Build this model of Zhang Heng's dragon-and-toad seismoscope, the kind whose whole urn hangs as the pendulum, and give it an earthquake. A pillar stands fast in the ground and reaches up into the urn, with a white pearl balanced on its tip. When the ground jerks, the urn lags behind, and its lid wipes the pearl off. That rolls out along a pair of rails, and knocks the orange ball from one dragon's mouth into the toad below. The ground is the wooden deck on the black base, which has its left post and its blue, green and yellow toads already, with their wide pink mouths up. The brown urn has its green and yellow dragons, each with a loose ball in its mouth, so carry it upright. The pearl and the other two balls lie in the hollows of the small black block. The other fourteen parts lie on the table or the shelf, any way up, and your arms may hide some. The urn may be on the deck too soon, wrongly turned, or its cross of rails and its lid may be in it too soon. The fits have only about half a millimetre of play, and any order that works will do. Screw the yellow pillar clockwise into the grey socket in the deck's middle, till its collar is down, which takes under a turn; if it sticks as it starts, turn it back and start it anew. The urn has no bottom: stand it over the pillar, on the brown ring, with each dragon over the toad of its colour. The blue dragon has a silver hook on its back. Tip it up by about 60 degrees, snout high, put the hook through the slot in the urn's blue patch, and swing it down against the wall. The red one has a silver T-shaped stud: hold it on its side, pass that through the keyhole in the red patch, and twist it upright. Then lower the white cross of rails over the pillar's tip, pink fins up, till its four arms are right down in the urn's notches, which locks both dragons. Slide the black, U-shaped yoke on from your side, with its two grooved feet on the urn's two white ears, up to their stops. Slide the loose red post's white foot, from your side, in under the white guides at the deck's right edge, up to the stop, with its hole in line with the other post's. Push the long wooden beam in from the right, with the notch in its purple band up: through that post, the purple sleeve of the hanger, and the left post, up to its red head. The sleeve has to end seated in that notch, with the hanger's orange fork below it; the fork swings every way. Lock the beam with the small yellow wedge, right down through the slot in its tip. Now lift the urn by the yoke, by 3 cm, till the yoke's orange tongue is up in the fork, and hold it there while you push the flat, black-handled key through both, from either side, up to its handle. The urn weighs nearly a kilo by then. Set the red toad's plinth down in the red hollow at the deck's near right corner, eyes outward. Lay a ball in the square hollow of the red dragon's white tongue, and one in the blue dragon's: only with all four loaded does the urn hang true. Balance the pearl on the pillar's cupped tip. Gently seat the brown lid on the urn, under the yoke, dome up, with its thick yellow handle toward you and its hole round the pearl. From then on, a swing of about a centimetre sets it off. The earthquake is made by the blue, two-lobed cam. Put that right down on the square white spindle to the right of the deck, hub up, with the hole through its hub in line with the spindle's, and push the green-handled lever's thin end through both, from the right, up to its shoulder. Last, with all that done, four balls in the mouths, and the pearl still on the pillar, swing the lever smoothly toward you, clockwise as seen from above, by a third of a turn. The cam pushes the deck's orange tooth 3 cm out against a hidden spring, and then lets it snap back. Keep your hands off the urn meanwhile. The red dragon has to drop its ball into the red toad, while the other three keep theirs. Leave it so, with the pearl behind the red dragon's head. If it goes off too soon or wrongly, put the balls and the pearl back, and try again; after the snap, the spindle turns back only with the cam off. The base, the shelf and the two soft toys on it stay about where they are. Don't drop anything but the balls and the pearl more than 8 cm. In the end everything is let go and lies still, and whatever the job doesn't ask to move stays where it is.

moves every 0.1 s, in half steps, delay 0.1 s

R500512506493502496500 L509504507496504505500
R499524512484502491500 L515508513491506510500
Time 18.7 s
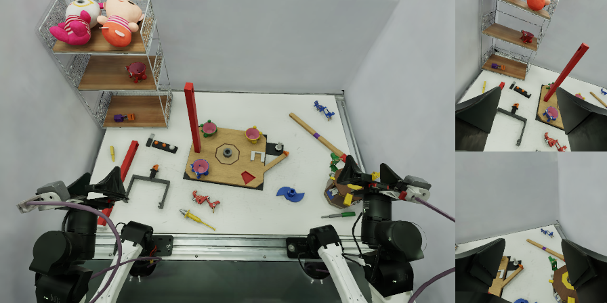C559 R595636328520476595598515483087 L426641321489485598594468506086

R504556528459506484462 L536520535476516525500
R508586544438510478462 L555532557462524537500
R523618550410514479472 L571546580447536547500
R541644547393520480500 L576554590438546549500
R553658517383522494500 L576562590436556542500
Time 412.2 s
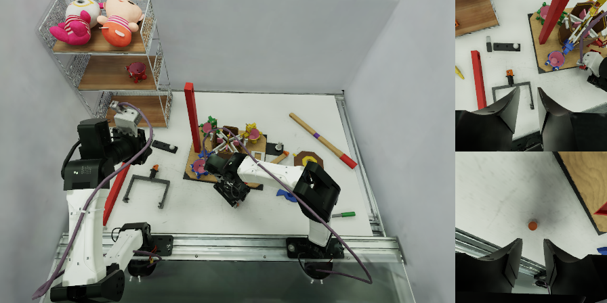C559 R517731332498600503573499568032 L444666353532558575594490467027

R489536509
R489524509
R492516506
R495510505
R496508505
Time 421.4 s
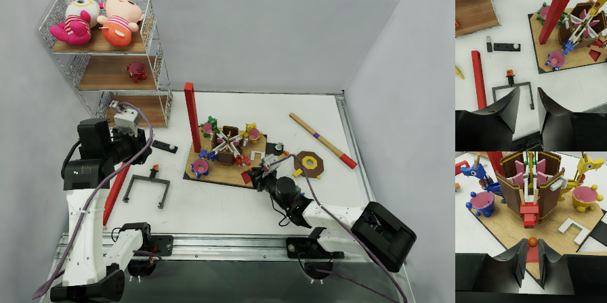C559 R529711358445519581583502556015 L444666353532557575594490468027

R488476507507498506490
R488474507509498507490
R488476507507498506490
R488476507507498506490
R490478506507498506490
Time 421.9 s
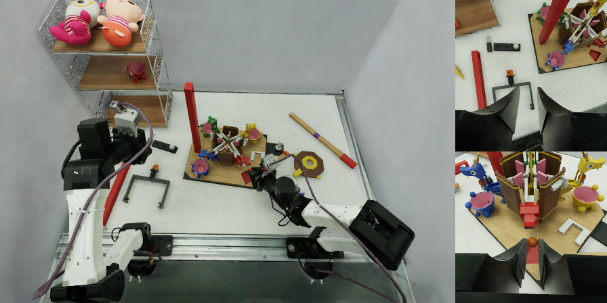C559 R528710359445517581583502556015 L444666353532557575594490468027

R493486502
R496496501
hold
R499504498
hold
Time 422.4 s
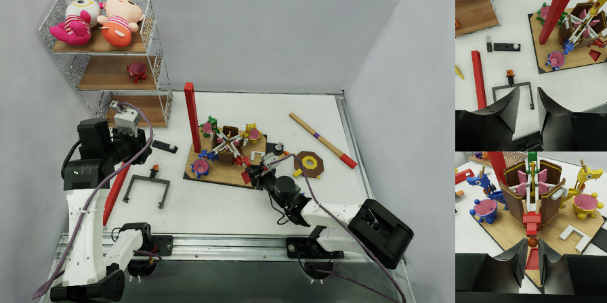C559 R527708360444514581583503556015 L444666353532557575594490468027

hold
hold
hold
hold
R500500500
R498500499
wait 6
R498500501
R497500503
R495500505
R494502507
R493508510
R492510512
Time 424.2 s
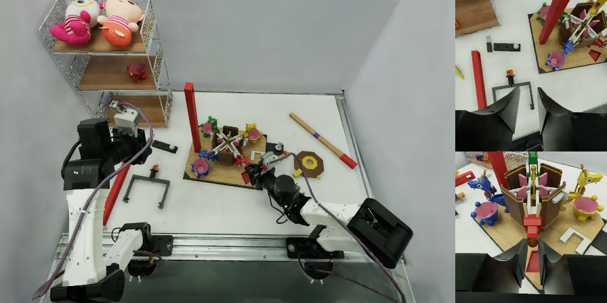C559 R526707360444514582582503556015 L444666353532557575594490468027

R492508514
R491500516
R491496518
R491494518
R494498515
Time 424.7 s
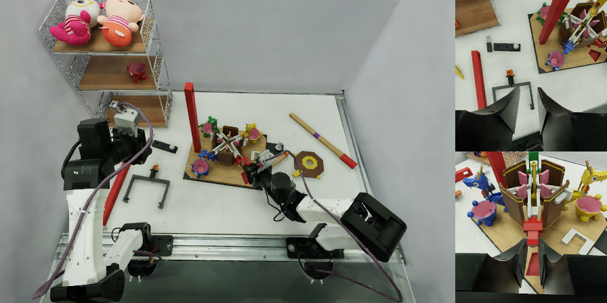C559 R524709363444516581583502556015 L444666353532557575594490468027

R495498511
R497498510
R500500508
R500500506
R502500507
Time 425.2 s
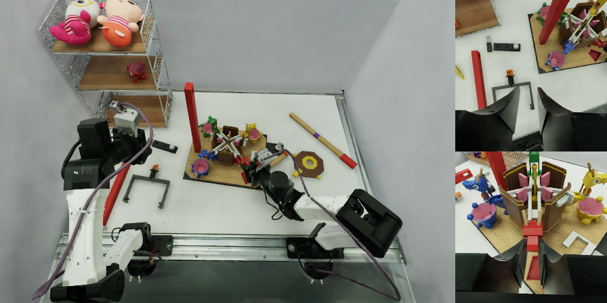C559 R523709363444515581583502556015 L444666353532557575594490468027

R503500505
R503500505
R503500505
hold
hold
